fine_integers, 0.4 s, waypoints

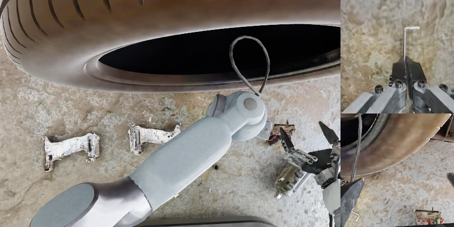R 304 -212 213, 81 11 -58, 13 -99 -2, 101. L 298 -46 18, -7 -7 -99, -95 30 5, 3. Camera 304 201 849, 4 -16 -99, -1 -99 16
30371,-21212,21345,-27241,-1647,-14003,10140,29839,-4575,1778,18005,-24499,205,254

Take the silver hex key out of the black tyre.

30371,-21212,21344,-27241,-1647,-14003,10140,29853,-4702,1693,17988,-24508,205,0
